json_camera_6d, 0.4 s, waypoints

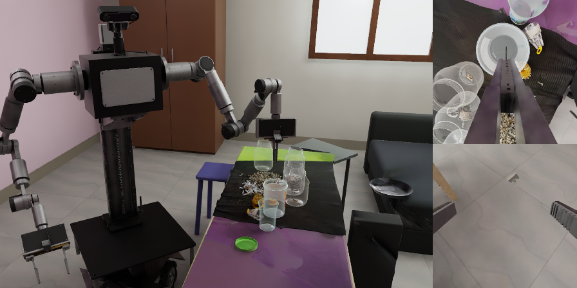R -583 470 1362, 40 82 -40, -86 19 -47, 92. L 246 64 1592, 2 98 21, -100 3 -6, 0. Base. Camera 860, 0 -94 -34
{"right": {"position": [-0.583, 0.470, 1.362], "rotation": [0.311, -0.535, -0.785, -0.863, 0.187, -0.470], "gripper": 0.092}, "left": {"position": [0.246, 0.064, 1.592], "rotation": [0.067, 0.206, -0.976, -0.998, 0.029, -0.062], "gripper": 0.000}, "base": [0.000, 0.000, 0.000]}

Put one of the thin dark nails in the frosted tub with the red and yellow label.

{"right": {"position": [-0.583, 0.470, 1.362], "rotation": [0.311, -0.536, -0.785, -0.863, 0.187, -0.469], "gripper": 0.092}, "left": {"position": [0.255, 0.198, 1.618], "rotation": [0.073, 0.201, -0.977, -0.997, 0.028, -0.069], "gripper": 0.000}, "base": [0.000, 0.000, 0.001]}
